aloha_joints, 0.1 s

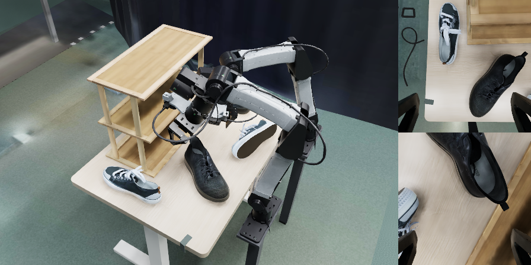R joints 42 109 103 -73 -4 -75, 291 51 179, 11 19 -98, 87 46 18, 98. L joints 15 77 98 -83 6 11, 274 281 317, 47 1 -88, 3 -100 0, 98. Camera -190 950 1048, 38 -63 -67, -85 -52 0
[0.253, 1.337, 1.706, -1.456, 0.108, 0.196, 1.00, 0.736, 1.896, 1.801, -1.267, -0.067, -1.317, 1.00]

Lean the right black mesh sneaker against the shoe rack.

[0.398, 1.267, 1.566, -1.342, 0.178, 0.294, 1.00, 0.780, 1.998, 1.930, -1.292, -0.065, -1.463, 1.00]
